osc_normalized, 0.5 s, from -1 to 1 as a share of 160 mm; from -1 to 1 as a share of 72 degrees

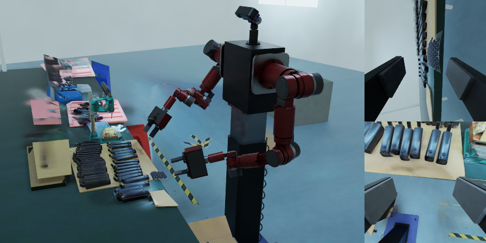R 479 -264 85, 64 8 -77, 12 -99 0, 78. L 454 118 44, 94 -26 -22, -21 4 -98, 60. Camera 982 1678 879, -32 -88 -34, -94 34 0

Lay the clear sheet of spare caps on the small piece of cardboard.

[0.000, 0.000, 0.000, 0.000, 0.000, 0.000, -1.00, 0.247, -0.087, -0.196, -0.036, -0.139, 0.003, 0.33]
